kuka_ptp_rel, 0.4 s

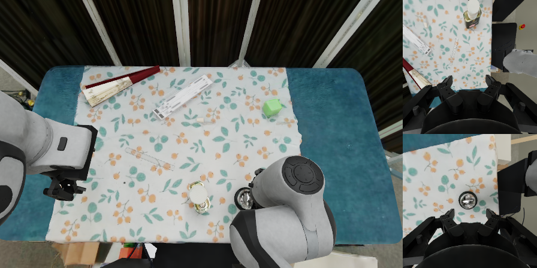R joints 16 -20 -5 -170 -1 149 65, 310 -181 122, -1 2 -100, -99 14 2, 82. L joints -1 -40 1 -153 -1 113 46, 336 245 312, 1 -2 -100, -100 1 -1, 85. Camera 230 -17 820, 37 0 -93, 4 -100 1

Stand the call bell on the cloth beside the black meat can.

R: PTP_REL {A1 0.07, A2 0.07, A3 0.03, A4 0.22, A5 0.08, A6 -0.34, A7 0.34}
